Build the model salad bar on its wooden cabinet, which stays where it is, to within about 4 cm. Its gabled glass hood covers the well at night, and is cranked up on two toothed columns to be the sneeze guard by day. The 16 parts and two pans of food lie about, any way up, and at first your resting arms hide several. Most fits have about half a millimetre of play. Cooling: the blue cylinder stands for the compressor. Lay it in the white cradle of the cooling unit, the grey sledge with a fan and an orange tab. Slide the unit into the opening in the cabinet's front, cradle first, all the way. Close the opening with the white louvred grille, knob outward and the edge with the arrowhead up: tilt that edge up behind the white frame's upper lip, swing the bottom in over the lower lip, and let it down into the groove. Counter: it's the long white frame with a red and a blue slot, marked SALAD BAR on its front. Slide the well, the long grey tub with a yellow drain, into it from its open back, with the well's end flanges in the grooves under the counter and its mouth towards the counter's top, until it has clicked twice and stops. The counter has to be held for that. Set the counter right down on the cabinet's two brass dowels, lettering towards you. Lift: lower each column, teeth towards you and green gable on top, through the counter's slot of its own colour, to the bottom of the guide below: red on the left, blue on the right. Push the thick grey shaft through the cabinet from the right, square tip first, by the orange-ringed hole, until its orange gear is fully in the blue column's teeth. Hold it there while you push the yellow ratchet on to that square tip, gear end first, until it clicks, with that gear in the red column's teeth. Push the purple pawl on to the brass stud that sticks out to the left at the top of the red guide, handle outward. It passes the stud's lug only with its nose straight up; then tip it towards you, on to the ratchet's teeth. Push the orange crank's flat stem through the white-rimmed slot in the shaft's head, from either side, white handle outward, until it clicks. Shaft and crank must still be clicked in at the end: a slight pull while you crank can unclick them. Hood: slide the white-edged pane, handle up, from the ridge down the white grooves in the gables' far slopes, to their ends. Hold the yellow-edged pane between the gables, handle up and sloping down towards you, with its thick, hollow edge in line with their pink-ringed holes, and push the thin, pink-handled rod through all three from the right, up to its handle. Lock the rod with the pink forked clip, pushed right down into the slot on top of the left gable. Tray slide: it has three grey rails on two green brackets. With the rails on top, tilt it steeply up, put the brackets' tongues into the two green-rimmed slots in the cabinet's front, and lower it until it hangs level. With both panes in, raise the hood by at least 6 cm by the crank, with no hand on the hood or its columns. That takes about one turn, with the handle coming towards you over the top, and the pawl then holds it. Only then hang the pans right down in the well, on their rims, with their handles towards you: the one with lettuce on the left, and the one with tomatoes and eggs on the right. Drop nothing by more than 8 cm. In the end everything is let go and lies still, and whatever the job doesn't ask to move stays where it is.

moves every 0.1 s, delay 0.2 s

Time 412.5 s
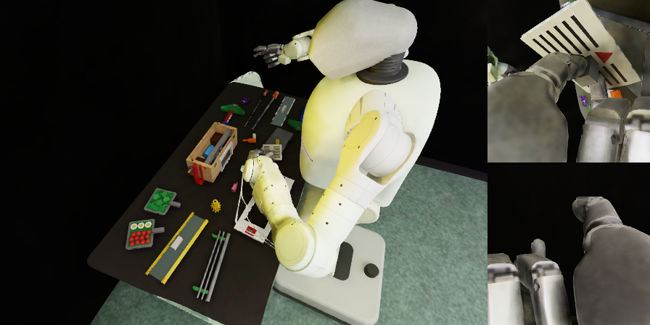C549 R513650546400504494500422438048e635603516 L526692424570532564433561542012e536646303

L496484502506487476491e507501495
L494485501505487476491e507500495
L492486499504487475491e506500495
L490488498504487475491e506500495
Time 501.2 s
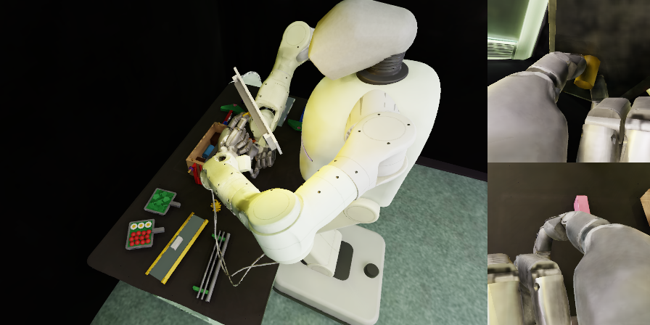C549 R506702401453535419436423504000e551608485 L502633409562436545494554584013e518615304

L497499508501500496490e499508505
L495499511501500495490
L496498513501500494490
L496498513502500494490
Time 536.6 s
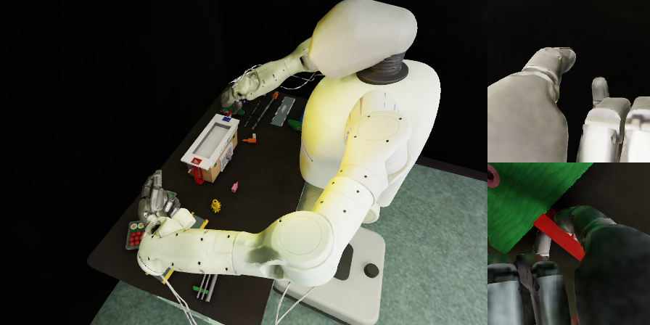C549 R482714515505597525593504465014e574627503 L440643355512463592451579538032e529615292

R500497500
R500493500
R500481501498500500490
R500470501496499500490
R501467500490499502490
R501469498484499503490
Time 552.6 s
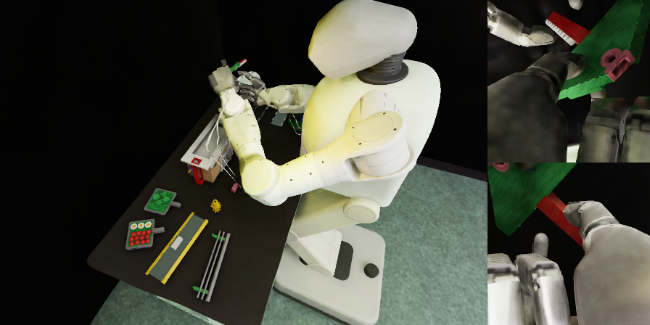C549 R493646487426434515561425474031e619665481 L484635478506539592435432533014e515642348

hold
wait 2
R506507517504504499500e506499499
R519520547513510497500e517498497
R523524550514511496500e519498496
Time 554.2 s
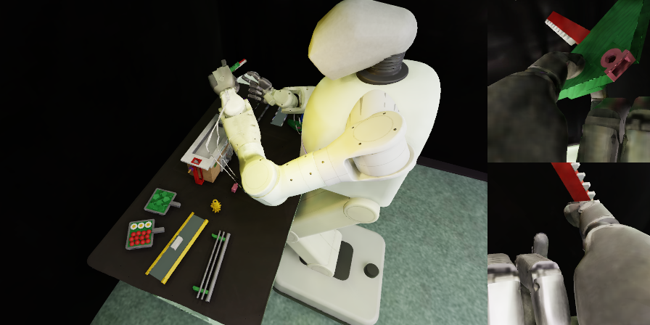C549 R502655511424437514548430448031e626664481 L484635478506539592435432533014e515642348

R507496536506509495500e495498504
R501499507
hold
hold
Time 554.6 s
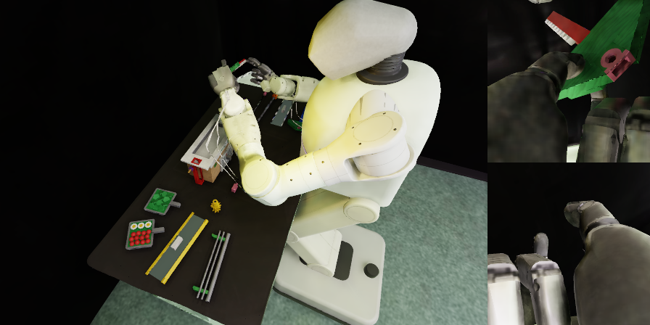C549 R505653537419444521526436428031e623663484 L484635478506539592435432533014e515642348

hold
L502499500500501501490e499498500
L508496502499504505490e494490500
L513492504498508511490e488479500
L516491504496512517490e484470500
L515492500495514521490e482461499
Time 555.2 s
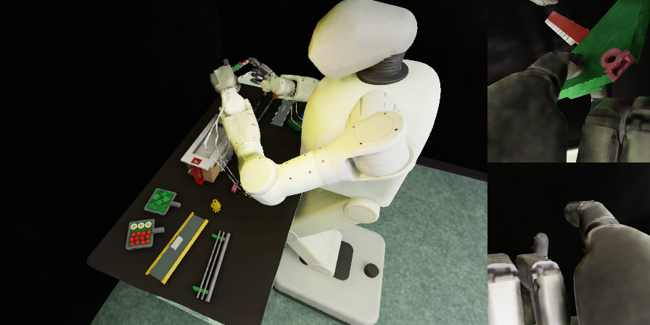C549 R505653537419445521525436428031e623663484 L487634479508540591440429537014e513638348

L511495494494515523490e483454497
L504498487491514524490e485450495
L496500479490513525490e489447493
L486500472489512525490e493446491
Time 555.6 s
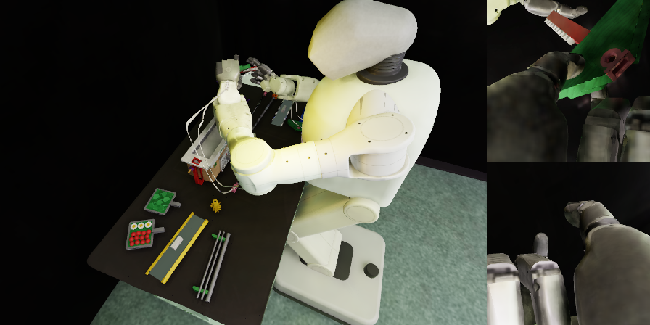C549 R505653537419445521525436428031e623663484 L493632478513552585474419553014e507622347

L478498467489510524490e498448490
L473495463489507522490e502451489
L471493463490505519490e505457488
L473491466492504515490e506466490
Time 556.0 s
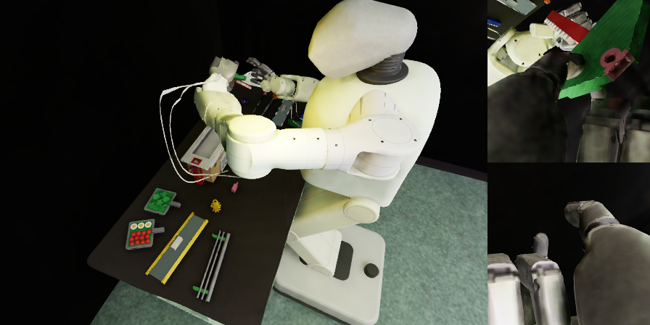C549 R505653537419445521525436428031e623663484 L487632465505569573513428568014e504600344

L479492473494502511490e506475492
L487494484496501507490e504485494
L495497494498500503490e502494498
hold
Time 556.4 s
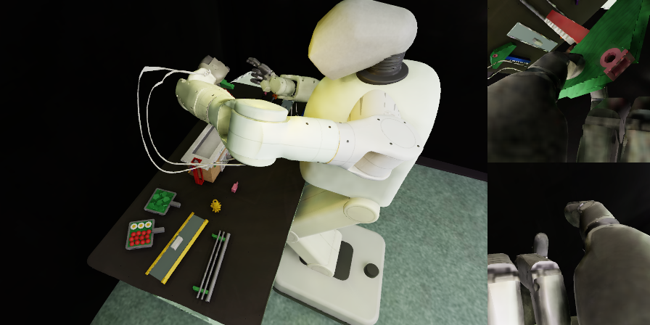C549 R505653537419445521525436428031e623663484 L477630452494576564529440574014e506587340

hold
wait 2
L498502496499500502490e501497498
L494506484495500506490e504489494
L487510468489500511490e508478488
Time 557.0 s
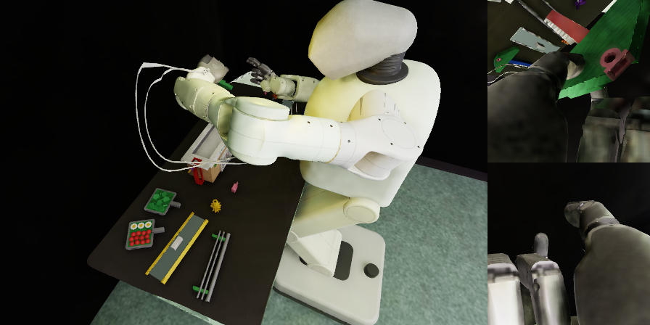C549 R505653537419445521525436428031e623663484 L476629451492577563531442575014e507584339

L479512452485499515490e513470484
L475511439484498517490e517467480
L474508431484496516490e521467477
L476505429484496513490e522471477
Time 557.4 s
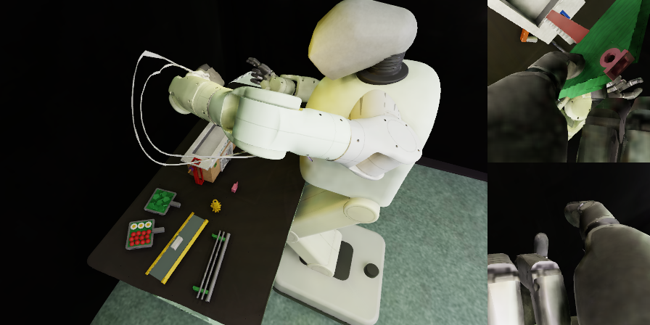C549 R505653537419445521525436428031e623663484 L470635435477585548539462584014e511576334

L481502435487496511490e521476480
L487500448490496508490e518482484
L492499468494497504490e511490490
L497499488e504497496
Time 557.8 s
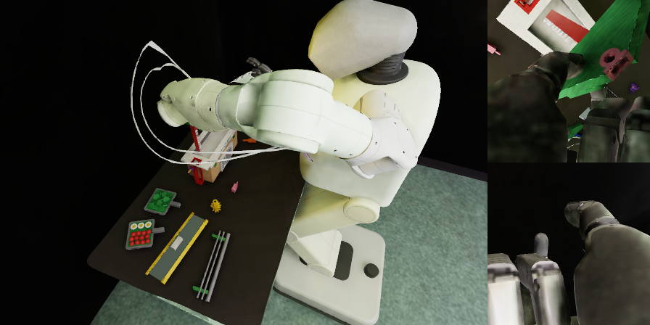C549 R505653537419445521525436428031e623663484 L461637406459587528538489592014e519564326

L500500498
hold
hold
hold
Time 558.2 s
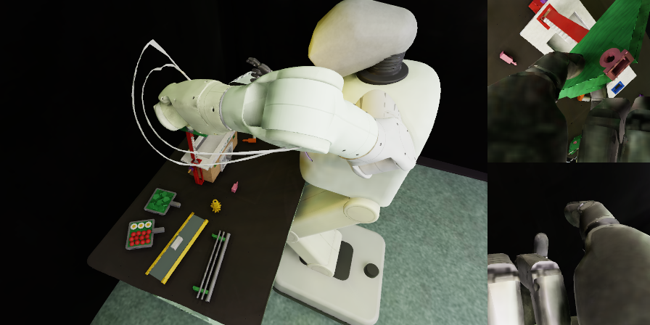C549 R505653537419445521525436428031e623663484 L460637401457587524537493593014e522562323

L500501500
L500502500501501500490
L500504500
L499504500
L500503500501500500490
L500503500
L500504500501501499490
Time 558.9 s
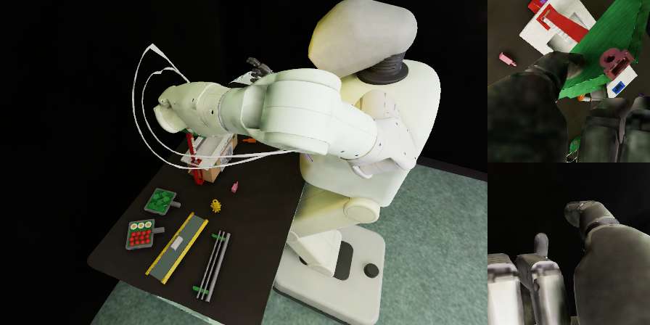C549 R505653537419445521525436428031e623663484 L460638401457587525537492592014e521563323

L500504500
hold
hold
hold
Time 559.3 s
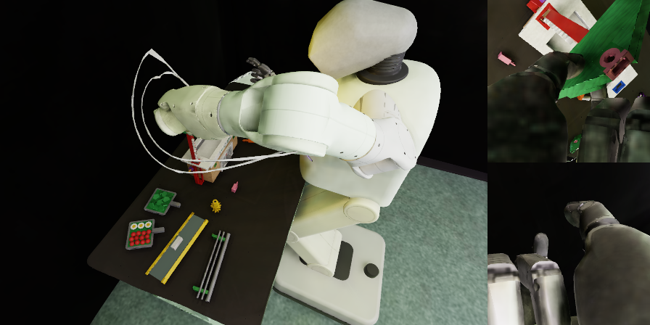C549 R505653537419445521525436428031e623663484 L460640401458587526538491592014e521564323

hold
L500501500
L500503500
L500504500
L500504500
L500503500
L500503500
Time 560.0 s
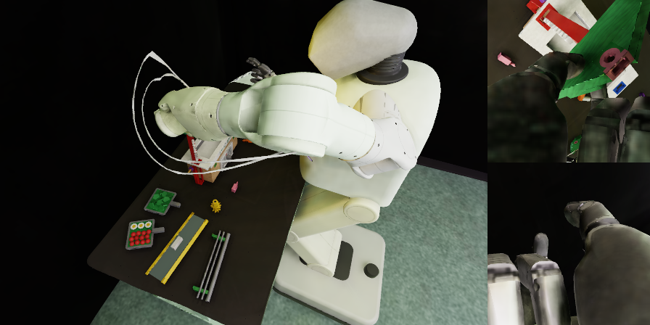C549 R505653537419445521525436428031e623663484 L460641401458587526538490592014e520564323

L500503500
L500504500
L500504500
L500503500
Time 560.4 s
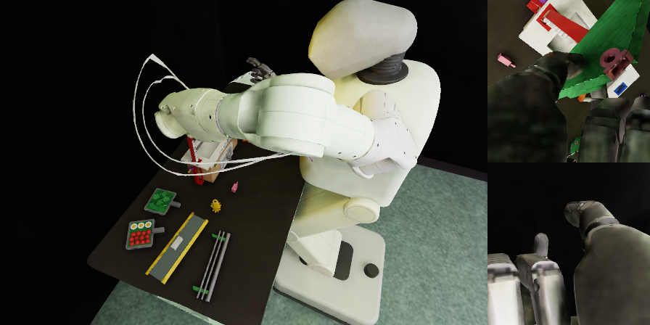C549 R505653537419445521525436428031e623663484 L460642401458587527538490592014e520565324

L500503500
L500504500
L500504499
L500503499
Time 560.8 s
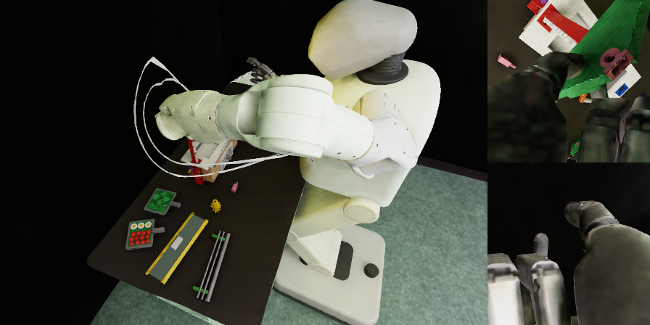C549 R505653537419445521525436428031e623663484 L459643401458587527538490592014e519565324

L500503500
L500504500
L500504500
L500504500
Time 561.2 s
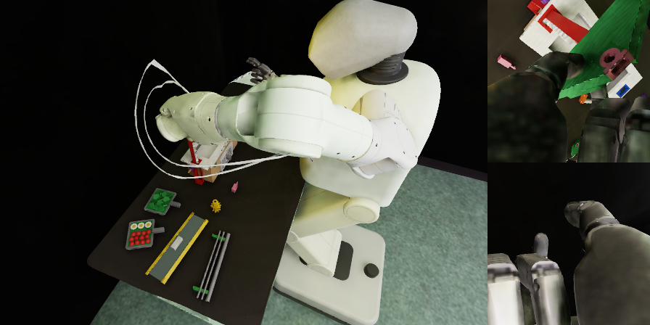C549 R505653537419445521525436428031e623663484 L459645401458587527538490592014e519566324

L500504500
L500503500
L500503500
L500504499
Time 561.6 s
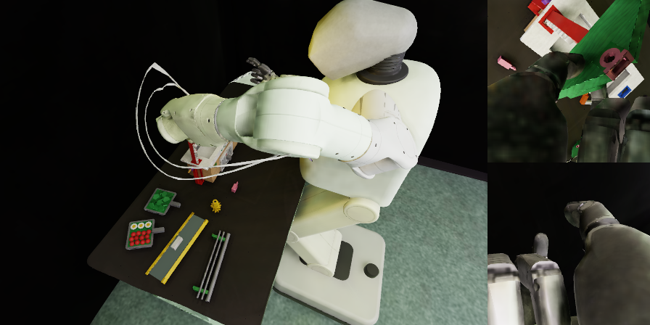C549 R505653537419445521525436428031e623663484 L459646401458587527538490592014e518567324

L500504499
L500504500
L500503500
L500503500e499505495
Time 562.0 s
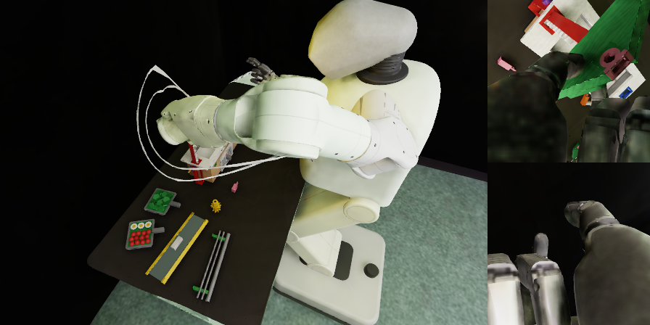C549 R505653537419445521525436428031e623663484 L459647401458587527538490592014e518567324

L500504500e498505495
L500504499
L500503500
L500503500
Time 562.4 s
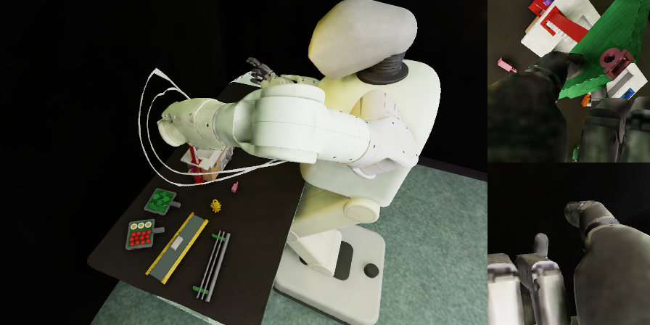C549 R505653537419445521525436428031e623663484 L459649401458587527538490592014e517569323

L500502500
hold
hold
hold
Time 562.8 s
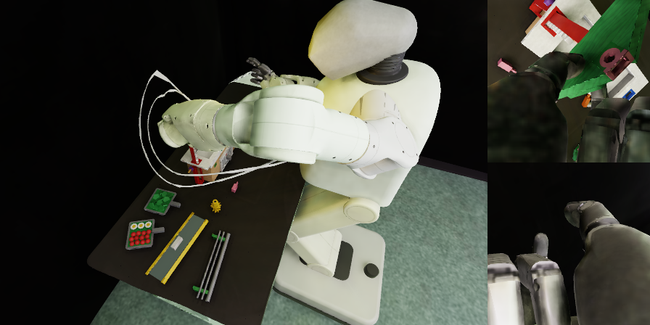C549 R505653537419445521525436428031e623663484 L459650401458587527538490592014e517569323

L500506500
L500512500
L501514499
L500512499
L500512500
L500514500
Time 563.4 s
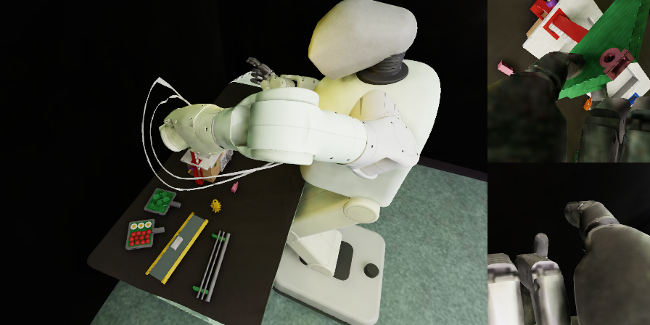C549 R505653537419445521525436428031e623663484 L459654401458587527538490592014e516571324

L500514500
L501512500
L501510500e497508497
L500509500e497509496
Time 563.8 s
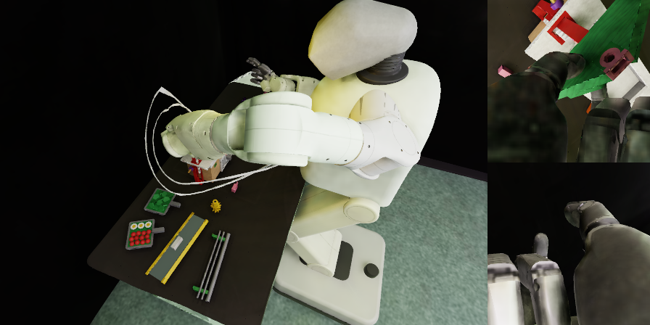C549 R505653537419445521525436428031e623663484 L459660401458587527538490592014e514574325

L500509499
L500508499
L500507500
L500507500
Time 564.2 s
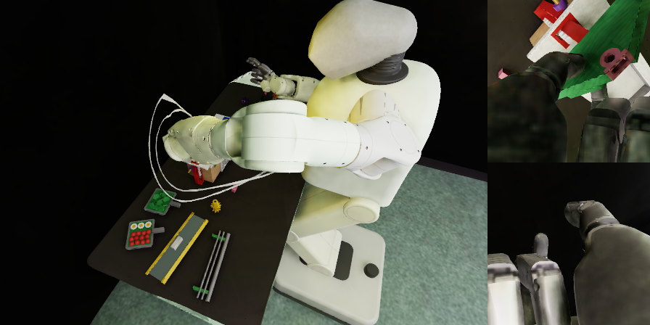C549 R505653537419445521525436428031e623663484 L460664401458587527538490592014e513576324

L500506500
L500505500
L500505500
L500504499
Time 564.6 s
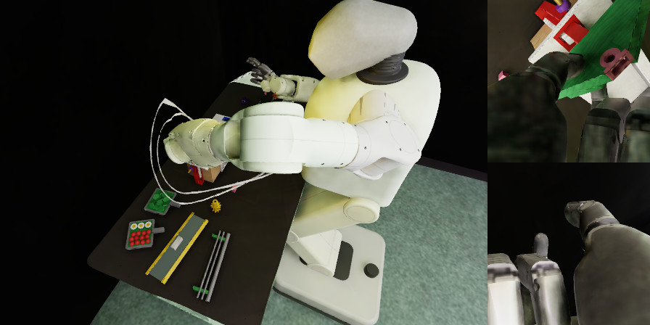C549 R505653537419445521525436428031e623663484 L460666401458587527538490592014e512578325

L500504499
L500504500
L500504500
L500504500
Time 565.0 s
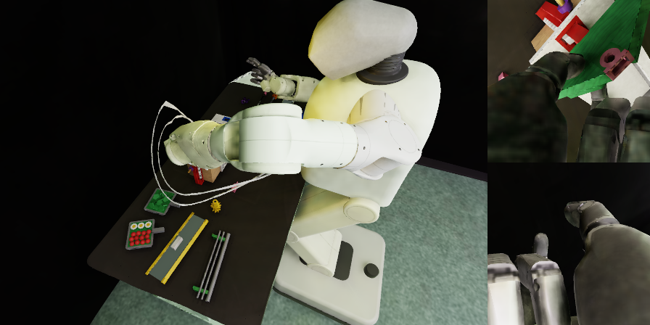C549 R505653537419445521525436428031e623663484 L460668401458587527538490592014e512579325

L500504500
L500504500
L500504500
L500504500
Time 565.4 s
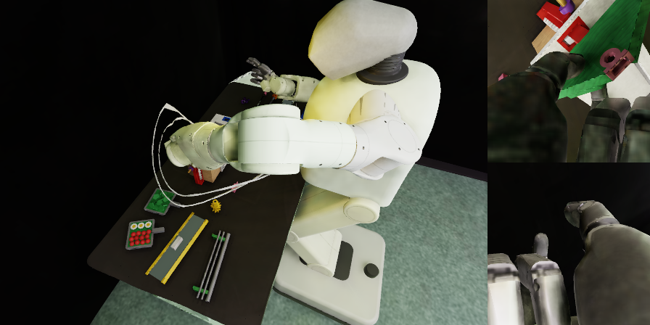C549 R505653537419445521525436428031e623663484 L460669401458587527538490592014e511580325

L500503500
L500503499
L500503499
hold
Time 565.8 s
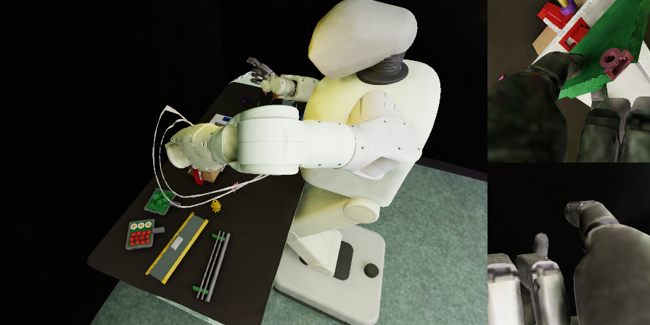C549 R505653537419445521525436428031e623663484 L460671401458587527538490592014e511580326

hold
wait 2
L500502500
L500503500
L500504500
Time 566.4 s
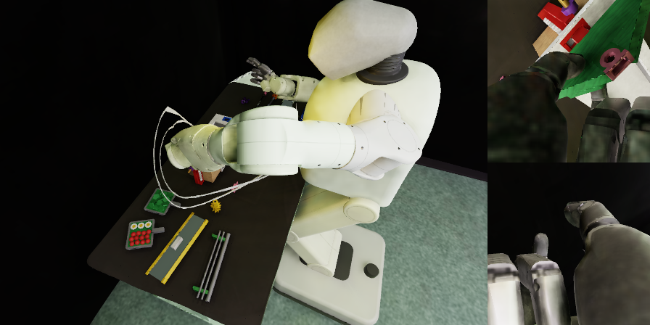C549 R505653537419445521525436428031e623663484 L460671401458587527538490592014e511581326

L500504500
L500503500
L500503500
L500503500
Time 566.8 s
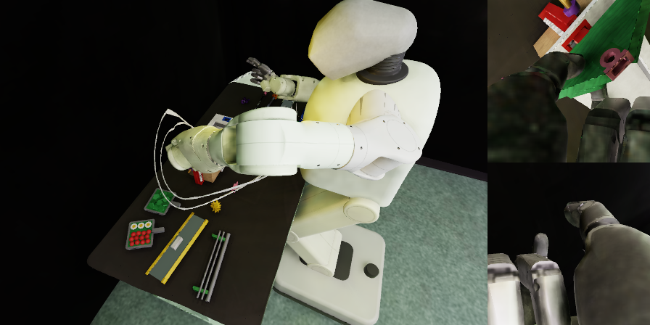C549 R505653537419445521525436428031e623663484 L460673401458587527538490592014e510581326

L500503500
L500504500
L500503500
hold
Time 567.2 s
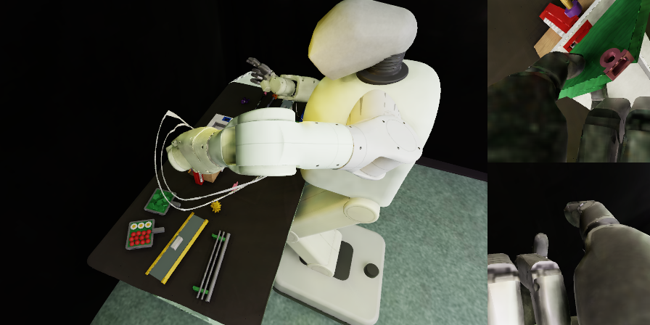C549 R505653537419445521525436428031e623663484 L460674401458587527538490592014e510582326

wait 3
L500500500501500500514
L500500500501500500514
L500500500500500500511
hold
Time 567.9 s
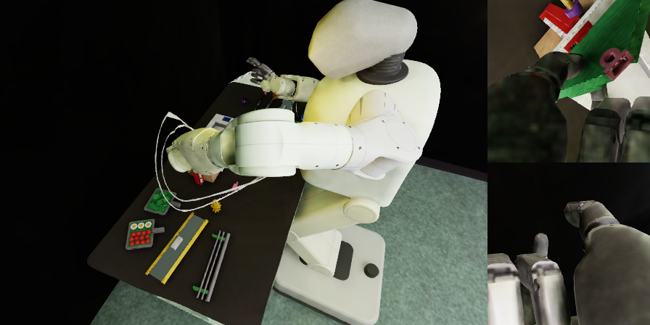C549 R505653537419445521525436428031e623663484 L460675401458586527538490592018e510583326

hold
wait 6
L504490497
L508479493
L509475492
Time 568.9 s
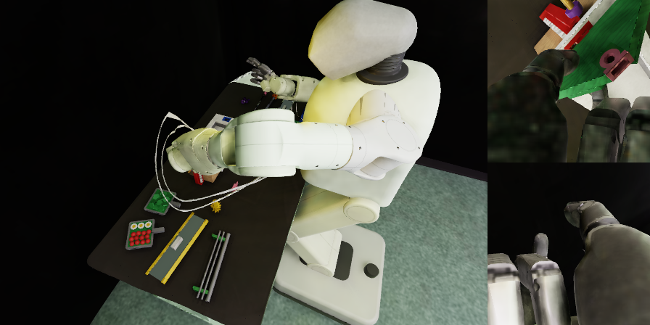C549 R505653537419445521525436428031e623663484 L460674401458587527538490592024e511582325

L509476493
L505487496
L501497499
hold
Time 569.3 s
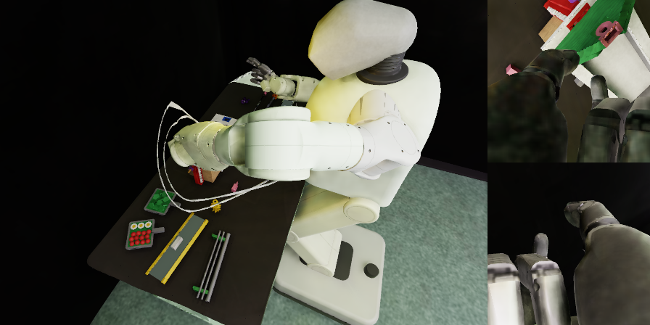C549 R505653537419445521525436428031e623663484 L464665398458587527538490592024e514576320

hold
L497499495501498500500e502501495
L490496483503492499500e505503485
L482493468505486497500e511506472
L478491454507481495500e516511462
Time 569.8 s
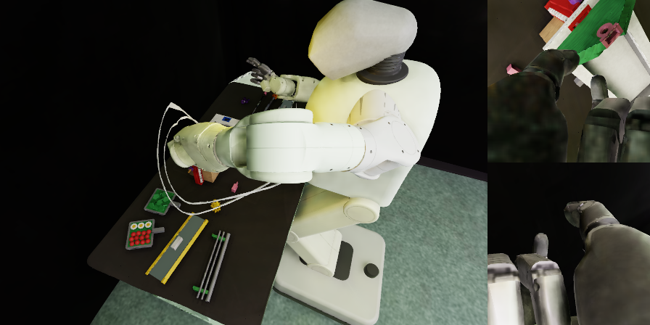C549 R505653537419445521525436428031e623663484 L463664396457586527535489593024e516577317

L478492444509476494500e523516455
L482495440512474493500e528521453
L488500441514475491500e531526455
L495504445514477490500e532529460
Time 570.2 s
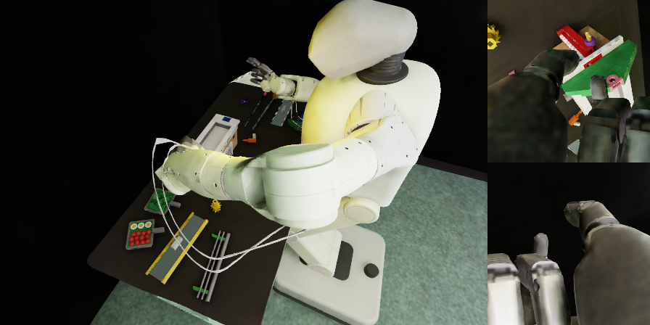C549 R505653537419445521525436428032e623663484 L454661376456587523504476597024e523582302

L500507452514479490500e532529467
L503508463513483491500e528527474
L504507474510487494500e522522482
L503505485506492496500e514514490
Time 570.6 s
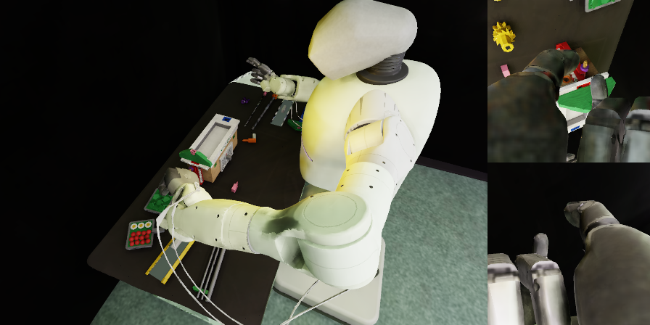C549 R505653537419445521525436428032e623663484 L452663354460588528469459586024e536593286

L501501495503497498500e505506497
hold
hold
hold
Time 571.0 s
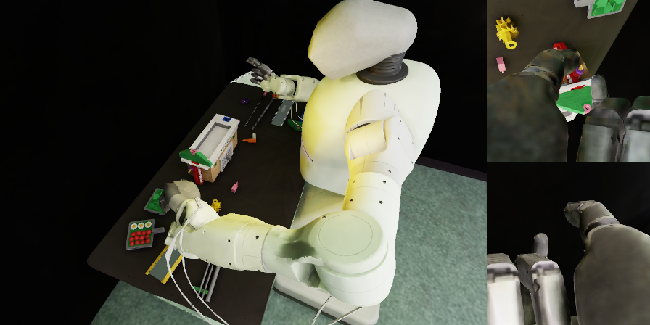C549 R505653537419445521525436428032e623663484 L453664348462587531459455579024e541598282

hold
R501500500e501500500
R504500500503500499500e504500499
R509500500507500498500e508499499
R512499499510500497500e512498498
R515498497513499496500e514498497
R518499495516499495500e518497497
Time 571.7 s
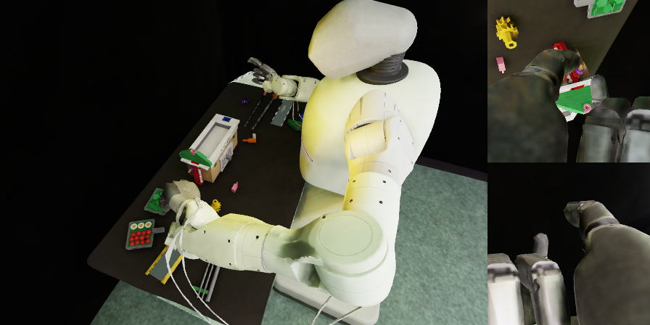C549 R507653536418445517524441423032e625663483 L453664348462587531459454579024e541598282

R520501494518498494500e520496497
R521503491520497492500e522494496
R521505487522496490500e524493496
R521508484523494489500e525491496
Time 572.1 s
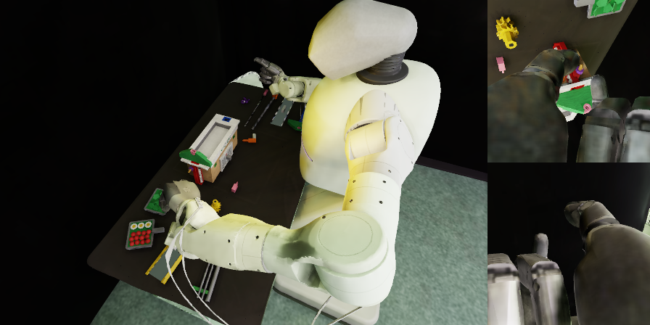C549 R515653534414450501522460411032e633661482 L453664348462587531459454579024e541598282

R522513482523493487500e525490496
R523517480523491485500e526488495
R524522478524490483500e526486496
R525527477523489482500e525484496
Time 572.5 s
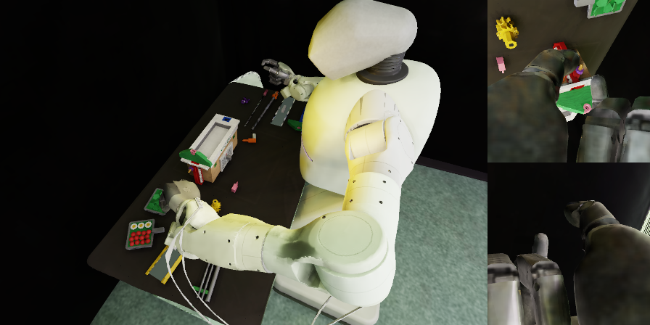C549 R525658527407470478527489404032e643657480 L453664348462587531459454579024e541598282

R527531478522488480500e524483496
R530535479522488479500e524482497
R533538481520487478500e522481497
R536539484519487477500e520481497
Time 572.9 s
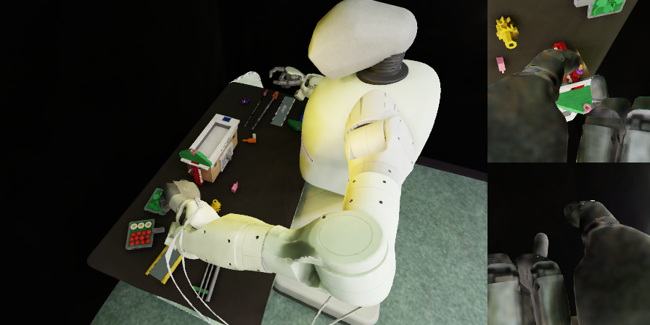C549 R536670517410508458543513411032e654650479 L453664348462587531459454579024e541598282

R538539487518488477500e519480498
R540538490516488477500e517480499
R542535494514488478500e515481499
R542531497512490479500e513482499
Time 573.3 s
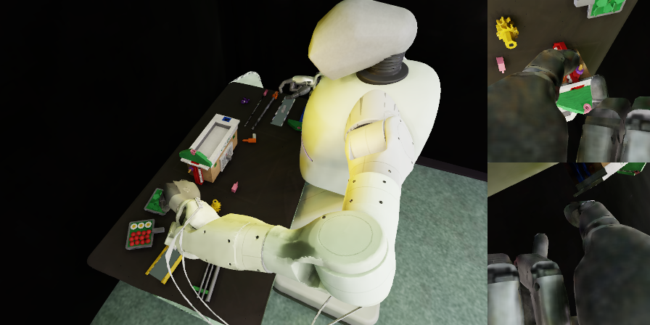C549 R552687511429550450564518426032e663642478 L453664348462587531459454579024e541598282

R540527499511491480500e511483499
R537522500510492483500e509485499
R533517502508493486500e507487499
R527514502506495488500e505490500
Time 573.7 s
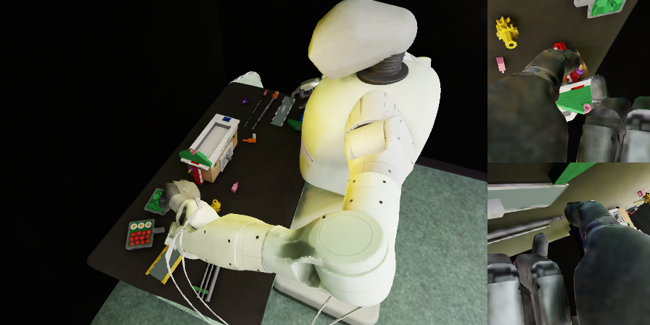C549 R570700510456577453579508439032e668635477 L453664348462587531459454579024e541598282

R519509502504496491500e504493500
R511505501502498495500e502496500
R505502500e501498500
hold
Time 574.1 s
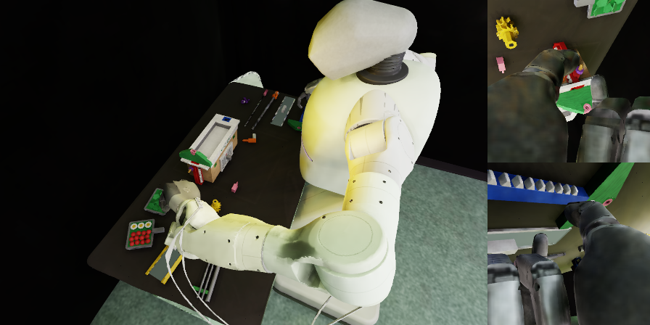C549 R580705511471586457584501445032e670631477 L453664348462587531459454579024e541598282

hold
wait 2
R499504499500500500505
R498509498500500500505
R498510497e498492512
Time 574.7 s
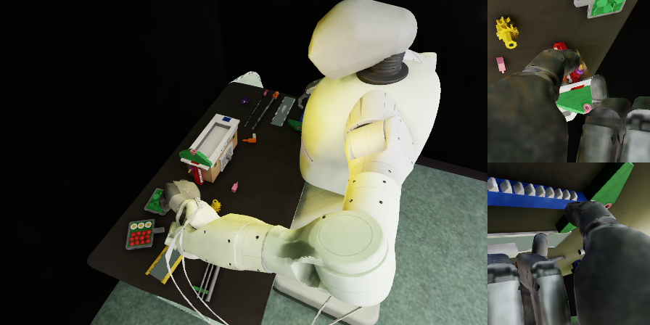C549 R580705511472586458584500445032e670630478 L453664348462587531459454579024e541598282

R498508497e498488515
R499507498
R499507498
R499505499
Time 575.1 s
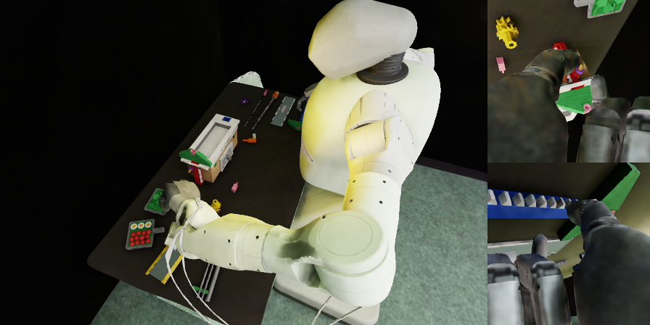C549 R580709510472586458584500445035e669628481 L453664348462587531459454579024e541598282

R499504499e497492511
R499505498e497490513
R499505498
R499504498
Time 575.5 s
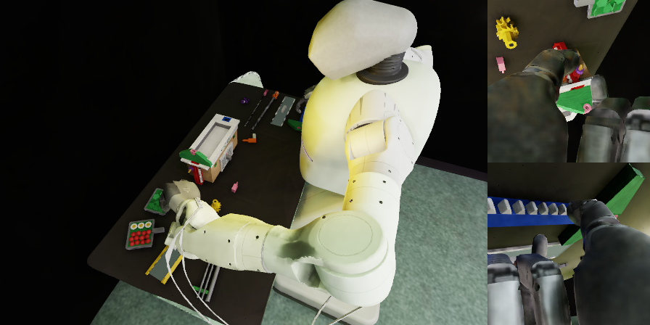C549 R579711509472586458584500445035e668628483 L453664348462587531459454579024e541598282

R499503499
R499503499e497494508
R499503499e496492510
R499503499
